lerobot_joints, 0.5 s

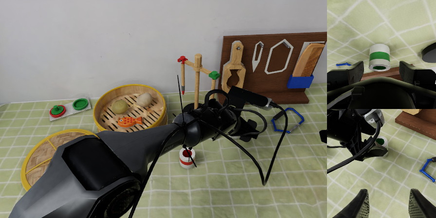R joints -30 69 -34 69 51 -100, 297 -277 185, 68 45 -58, 54 -84 -1, 34. L joints -45 139 -112 19 23 -26, 450 -149 45, 56 -41 -72, 60 80 0, 66. Camera 18 20 539, 71 4 -70, -1 -100 -7
{"right_j1.pos": -29.7, "right_j2.pos": 68.9, "right_j3.pos": -34.1, "right_j4.pos": 69.3, "right_j5.pos": 51.3, "right_j6.pos": -100.2, "right_grip.pos": 34, "left_j1.pos": -45.4, "left_j2.pos": 139.4, "left_j3.pos": -111.6, "left_j4.pos": 18.9, "left_j5.pos": 22.9, "left_j6.pos": -26.1, "left_grip.pos": 66}

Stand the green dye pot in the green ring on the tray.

{"right_j1.pos": -29.7, "right_j2.pos": 68.9, "right_j3.pos": -34.1, "right_j4.pos": 69.3, "right_j5.pos": 51.3, "right_j6.pos": -100.2, "right_grip.pos": 34, "left_j1.pos": -45.3, "left_j2.pos": 141.2, "left_j3.pos": -112.7, "left_j4.pos": 20.3, "left_j5.pos": 21.6, "left_j6.pos": -27.4, "left_grip.pos": 66}
